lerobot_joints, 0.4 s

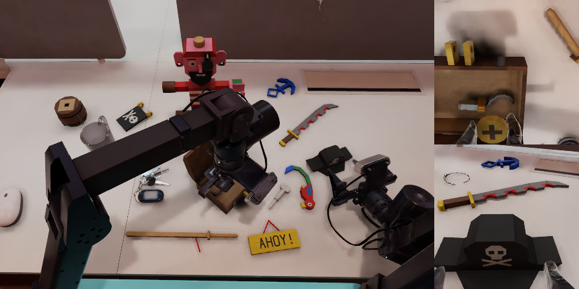R joints -26 99 11 70 -45 -15, 328 -328 42, 90 34 -27, 36 -93 1, 73. L joints -53 122 116 -81 -3 77, 259 -29 112, 2 -1 -100, -76 65 -2, 23. Camera -21 -14 690, 54 2 -84, 2 -100 -1
{"right_j1.pos": -26.1, "right_j2.pos": 98.9, "right_j3.pos": 10.6, "right_j4.pos": 69.6, "right_j5.pos": -44.7, "right_j6.pos": -14.5, "right_grip.pos": 83, "left_j1.pos": -53.5, "left_j2.pos": 122.2, "left_j3.pos": 115.7, "left_j4.pos": -80.9, "left_j5.pos": -2.8, "left_j6.pos": 77.4, "left_grip.pos": 26}

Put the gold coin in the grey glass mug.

{"right_j1.pos": -26.1, "right_j2.pos": 98.9, "right_j3.pos": 10.6, "right_j4.pos": 69.6, "right_j5.pos": -44.7, "right_j6.pos": -14.5, "right_grip.pos": 84, "left_j1.pos": -49.2, "left_j2.pos": 111.5, "left_j3.pos": 102.6, "left_j4.pos": -77.8, "left_j5.pos": -3.2, "left_j6.pos": 79.9, "left_grip.pos": 0}
